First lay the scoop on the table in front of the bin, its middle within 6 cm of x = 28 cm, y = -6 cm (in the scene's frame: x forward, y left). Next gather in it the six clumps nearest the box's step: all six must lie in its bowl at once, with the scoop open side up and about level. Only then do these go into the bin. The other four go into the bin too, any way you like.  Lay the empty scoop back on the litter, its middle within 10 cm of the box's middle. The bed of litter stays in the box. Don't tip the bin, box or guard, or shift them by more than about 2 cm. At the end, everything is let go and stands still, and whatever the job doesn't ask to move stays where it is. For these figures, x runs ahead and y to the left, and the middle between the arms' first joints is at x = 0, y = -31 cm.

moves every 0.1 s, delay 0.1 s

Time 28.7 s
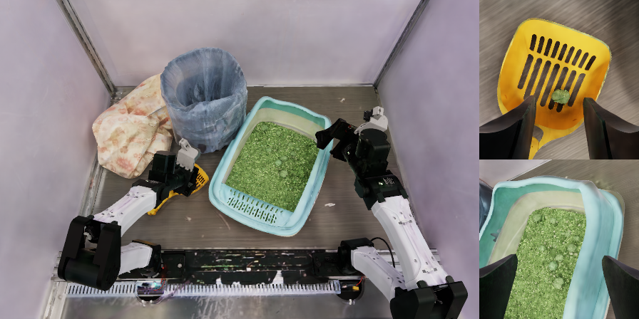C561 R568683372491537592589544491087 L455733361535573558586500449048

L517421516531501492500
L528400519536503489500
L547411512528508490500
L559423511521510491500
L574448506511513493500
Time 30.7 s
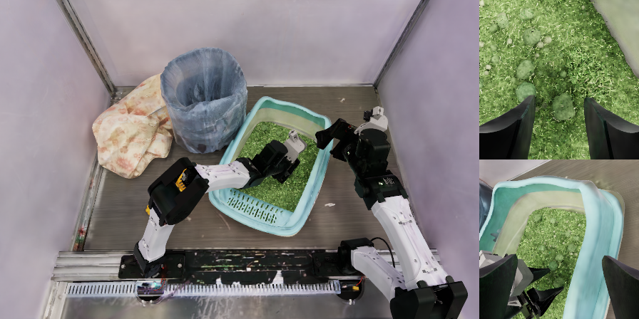C561 R568683372491537592589544491087 L541731372563559550561501421048

L496522492495497505500
L496521493496497504500
L496520492496497504500
L497519493496497504500
L497519493496497504500
L497518493496497504500
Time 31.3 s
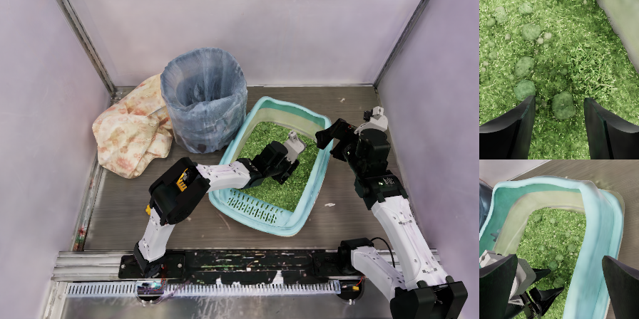C561 R568683372491537592589544491087 L541732372562560550562501421048

L497517493497498504500
L497511495498498502500
L498504498
L498501500
L498501500
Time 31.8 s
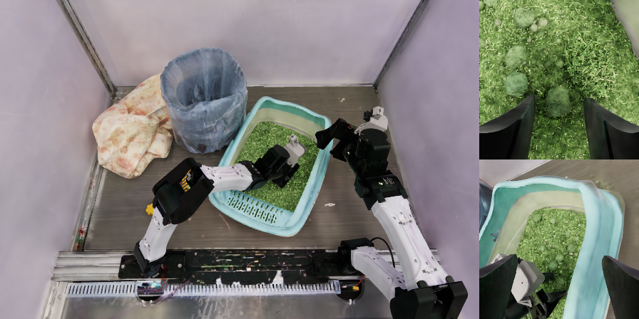C561 R568683372491537592589544491087 L540736370559563550564501423048

hold
hold
L497510499499501502494
L497518498498501503494
L498514499498501503489
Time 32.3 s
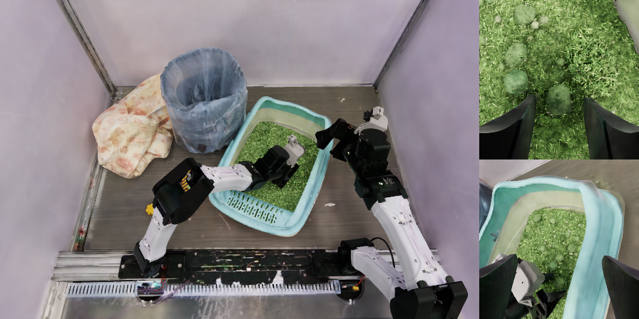C561 R568683372491537592589544491087 L540737370559564550564501423043

L498512499499501502489
L497510498499501502489
L497509498498501503489
L497509498498501503489
L497508498499501503489
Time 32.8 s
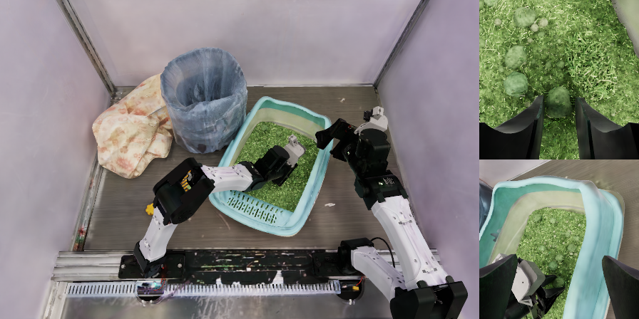C561 R568683372491537592589544491087 L540737370560563550564501423025

L497508498498501503489
L497509498498501503489
L497505499499501502494
L498501499499501501494
L494477501500500495494
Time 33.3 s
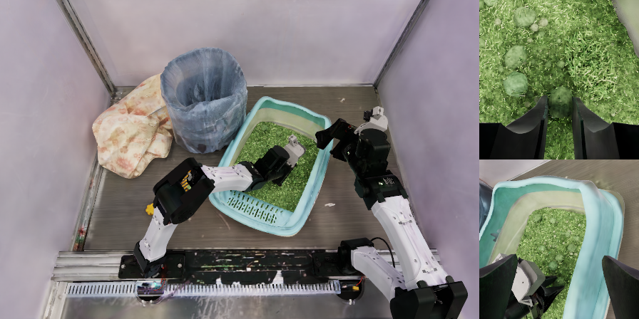C561 R568683372491537592589544491087 L540737370560563550564501423022

L490453503501500489504
L469436496504499489500
L450419490507499489500
L437410488510498488500
L433410488512498488500
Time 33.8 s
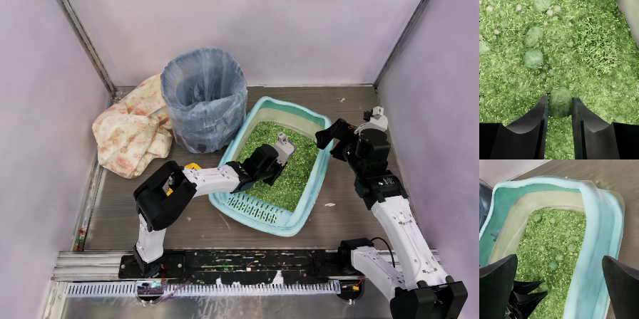C561 R568683372491537592589544491087 L527722366562558553566498425022

L428425489513496489500
L423441488513494491500
L416461490511491494500
L413473493510488494500
L412491499507484497500
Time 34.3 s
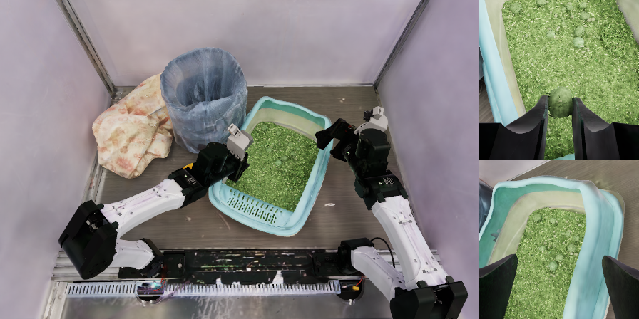C561 R568683372491537592589544491087 L496700363561541568575498434022

L412508502503482499500
L418530505497481504500
L423545507492481507500
L432562506485483510500
L438572505480484511500
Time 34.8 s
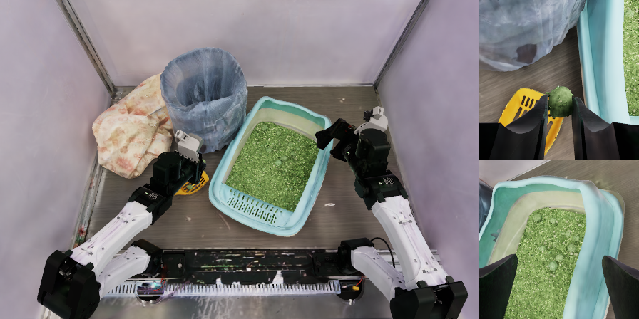C561 R568683372491537592589544491087 L462710365536545582592499461022

L455564508480488510500
L469552510481492508500
L484535505487496505500
L491522503492498504500
L496507504497500502500
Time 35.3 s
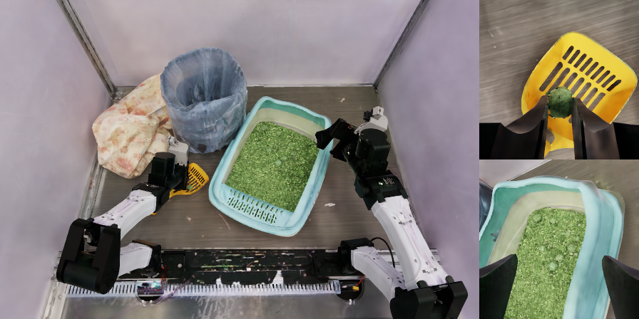C561 R568683372491537592589544491087 L449735365519570569597499474022

L498501505499500502500
L499497507
L499494507
L500492508
L500491508503501500500
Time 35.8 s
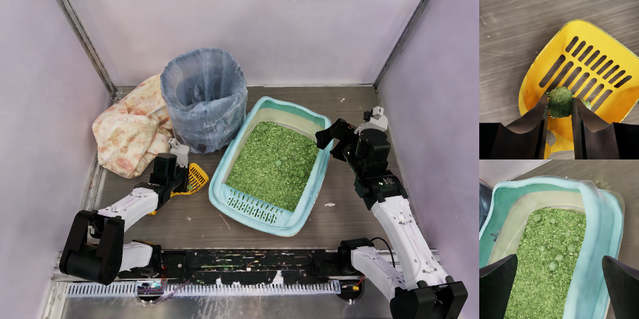C561 R568683372491537592589544491087 L449737364518573566597500475022

L500491508503501500500
L500491508503501500500
L500491508503501500500
L500493506
L499496503
hold
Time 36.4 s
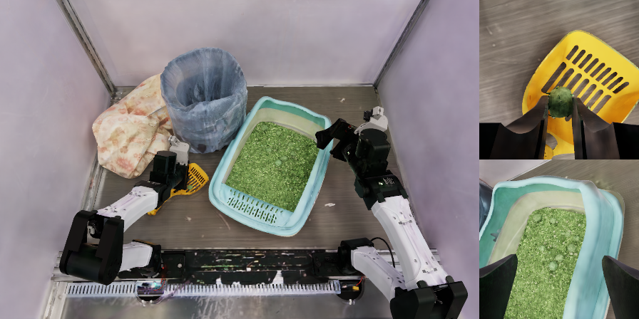C561 R568683372491537592589544491087 L449735366518571568597501474022

hold
hold
hold
hold
L501498500500500499527
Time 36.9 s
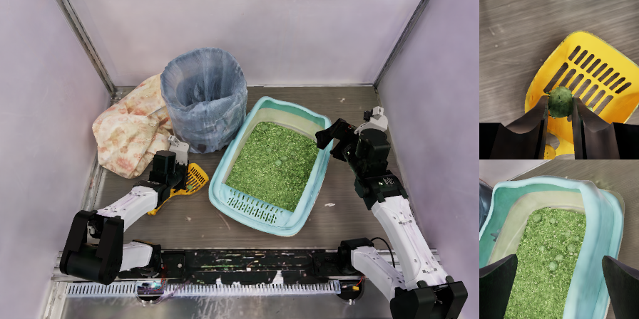C561 R568683372491537592589544491087 L448735366517571568597501474022

L501497500500500499527
L505479501508500497522
L508461502516501495500
L527429505525506491500
L543410504529510488500
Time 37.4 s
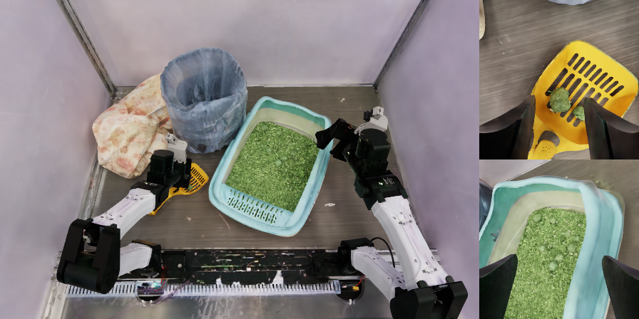C561 R568683372491537592589544491087 L449724368520560577596501474048

L563413499525516488500
L571418499521518488500
L580437500514520492500
L585453501510521496500
L593473505505519500500
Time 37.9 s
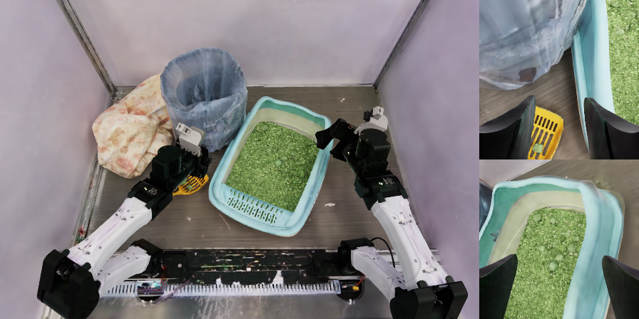C561 R568683372491537592589544491087 L478694367550534580585501447048

L596487508502518503500
L595506514498514504500
L592520519495510504500
L584537526493505504500
L578549529492503504500
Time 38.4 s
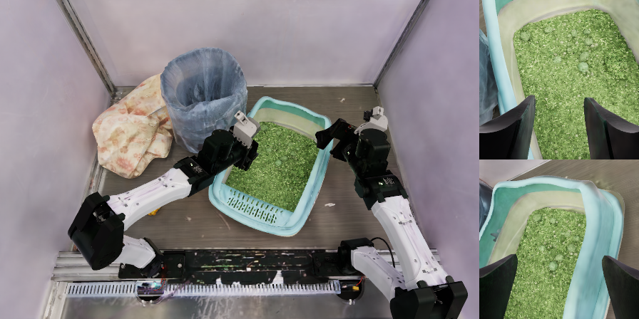C561 R568683372491537592589544491087 L515697372563542565570503429048

L570559531492500504500
L564564532492498503500
L547566523492497504500
L532566513491497505500
L513555500491497506500
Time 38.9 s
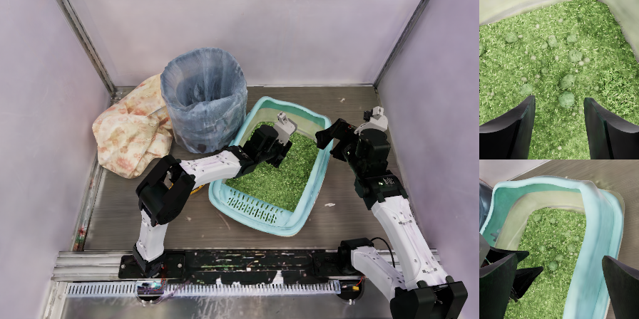C561 R568683372491537592589544491087 L536724384559556558569502428048

L503544493492497506500
L499530491494497504500
L499521491496497503500
L500517492497498502500
L500516492497498502500
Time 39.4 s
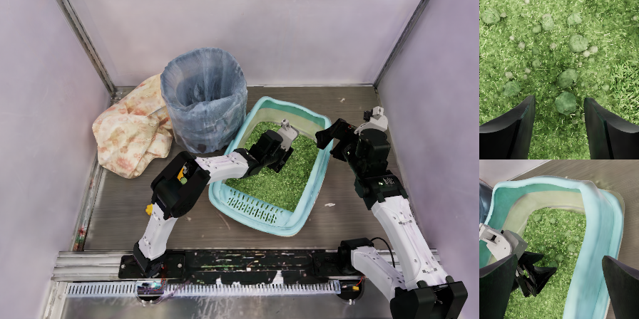C561 R568683372491537592589544491087 L536732384556561556570502428048

L501516492497498502500
L501516492497498502500
L501516492497498502500
L501516492497498502500
L501514493497499502500
L499509495
L498504498
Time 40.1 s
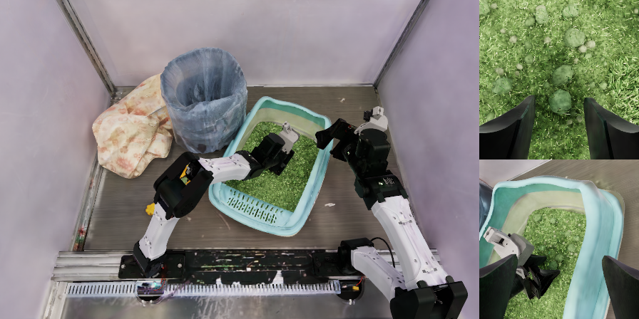C561 R568683372491537592589544491087 L537736381555563555570501429048

L497501500
L498500500
hold
hold
hold
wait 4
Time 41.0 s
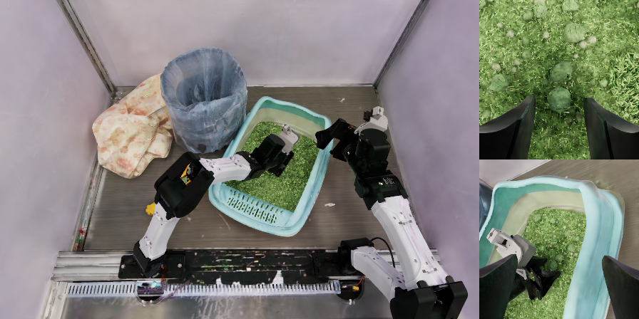C561 R568683372491537592589544491087 L536737381554564555571501429048

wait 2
L499507500499500501494
L498516498498500502494
L498513499498500502489
L499511498499500502489
L499509499499500501489
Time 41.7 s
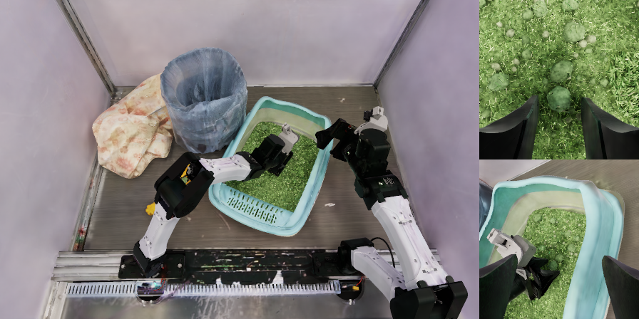C561 R568683372491537592589544491087 L536737381554564555571501429036

L499508499499500501489
L498508500499500501489
L499507499499500501489
L499507499499500501489
L500507499499500501489
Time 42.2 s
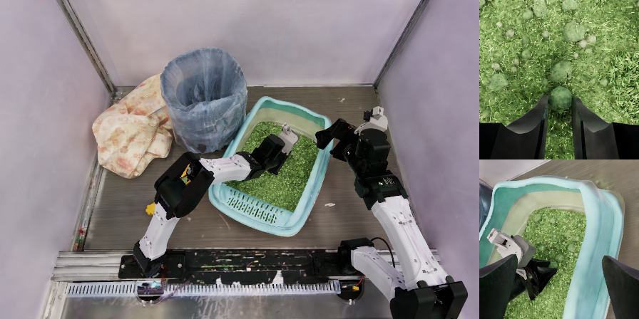C561 R568683372491537592589544491087 L536737381554564555571501429020

L500504500500500500490
L500500500500500500494
L498480497504505499494
L496459493508509498494
L479436487511511497504
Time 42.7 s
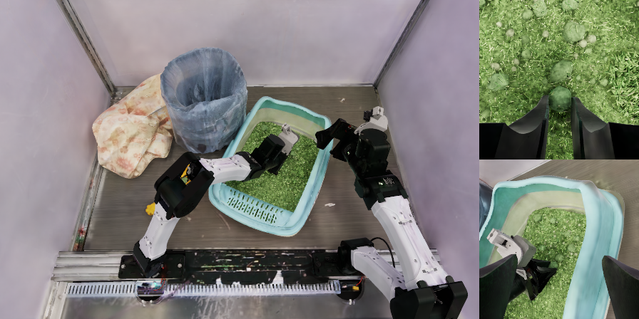C561 R568683372491537592589544491087 L535736380554564555570502429020

L464415484514510495500
L454403480517509492500
L448402480518508490500
L440419478518506491500
L436435476516505492500
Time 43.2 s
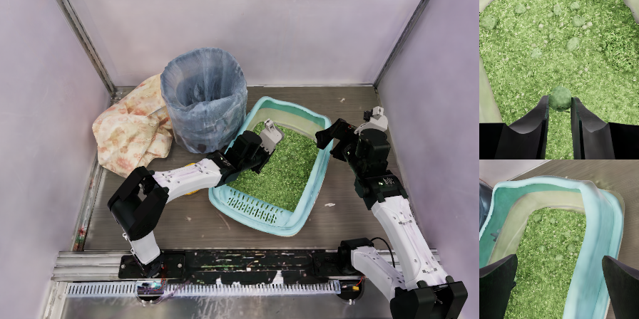C561 R568683372491537592589544491087 L517707372563551559565508424020

L427457480514501493500
L423468485512498493500
L419489491509494495500
L420503494506491497500
L427524496500490500500
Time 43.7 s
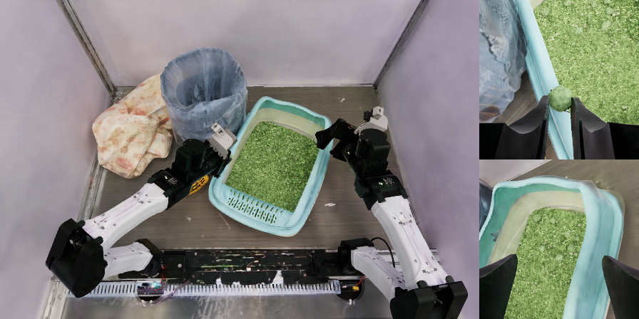C561 R568683372491537592589544491087 L483699366559539571573512433020

L433538498496490501500
L449555501488490501500
L462567502483490500500
L481564501481490501500
L491558501482489503500
